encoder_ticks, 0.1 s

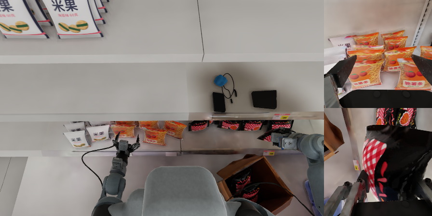R joints -126 23 96 111 -9 -3 -66, 373 -539 305, 47 -3 -88, 88 -4 47, 45. L joints 103 -73 -33 -128 -13 14 0, 416 222 232, 95 -13 -30, -14 -99 -3, 101. Camera 22 37 1323, 45 0 -89, -1 -100 -1
614,2310,3145,3314,1945,2019,1296,45,3215,1219,1670,595,1902,2207,2051,101

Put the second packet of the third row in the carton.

616,2401,3236,3403,1963,2079,1210,39,3215,1219,1670,595,1902,2207,2051,101
